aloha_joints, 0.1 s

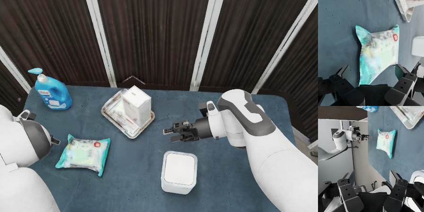R joints 24 -7 -25 -143 66 104 -87, 408 -43 294, -11 91 -41, 1 -41 -91, 66. L joints 21 36 23 -108 -40 96 28, 419 477 79, -9 -73 -68, -8 -68 73, 85. Camera 57 -13 1129, 49 2 -87, 6 -100 1
[0.371, 0.633, 0.399, -1.890, -0.698, 1.677, 0.491, 1.00, 0.417, -0.123, -0.428, -2.492, 1.149, 1.818, -1.520, 0.77]

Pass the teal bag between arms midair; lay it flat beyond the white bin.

[0.371, 0.633, 0.399, -1.889, -0.698, 1.677, 0.491, 1.00, 0.416, -0.109, -0.437, -2.485, 1.184, 1.802, -1.571, 0.77]
